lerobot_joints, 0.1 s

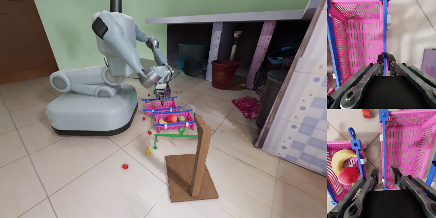R joints -21 80 -58 87 -52 22 -81, 285 77 116, 0 0 -100, -21 98 0, 32. L joints 9 -36 73 -94 34 -28 54, 252 248 88, -26 -6 -97, -21 98 0, 8. Camera 328 -1060 712, -2 87 -49, 100 3 0
{"right_j1.pos": -21.4, "right_j2.pos": 80.2, "right_j3.pos": -57.9, "right_j4.pos": 86.8, "right_j5.pos": -51.7, "right_j6.pos": 21.7, "right_j7.pos": -81.4, "right_grip.pos": 31, "left_j1.pos": 9.3, "left_j2.pos": -35.9, "left_j3.pos": 73.1, "left_j4.pos": -94.0, "left_j5.pos": 34.4, "left_j6.pos": -27.5, "left_j7.pos": 53.7, "left_grip.pos": 8}

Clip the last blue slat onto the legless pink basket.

{"right_j1.pos": -21.0, "right_j2.pos": 80.2, "right_j3.pos": -58.4, "right_j4.pos": 86.8, "right_j5.pos": -51.7, "right_j6.pos": 21.3, "right_j7.pos": -81.1, "right_grip.pos": 31, "left_j1.pos": 9.3, "left_j2.pos": -35.9, "left_j3.pos": 73.1, "left_j4.pos": -94.0, "left_j5.pos": 34.4, "left_j6.pos": -27.5, "left_j7.pos": 53.7, "left_grip.pos": 0}
